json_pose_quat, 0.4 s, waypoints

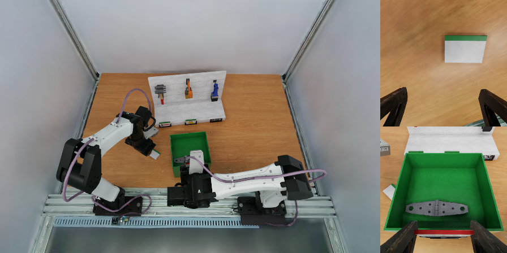R 123 -8 188, 82 11 -57, 12 -99 -2, 55. L 234 219 72, 0 1 -100, -54 -84 0, 76. Camera -156 5 951, 50 0 -86, 0 -100 1
{"right": {"position": [0.123, -0.008, 0.188], "rotation": [0.034, -0.883, -0.049, -0.465], "gripper": 0.055}, "left": {"position": [0.234, 0.219, 0.072], "rotation": [0.003, -0.960, 0.281, 0.003], "gripper": 0.076}}

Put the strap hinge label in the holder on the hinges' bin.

{"right": {"position": [0.125, -0.008, 0.185], "rotation": [0.031, -0.883, -0.051, -0.466], "gripper": 0.015}}
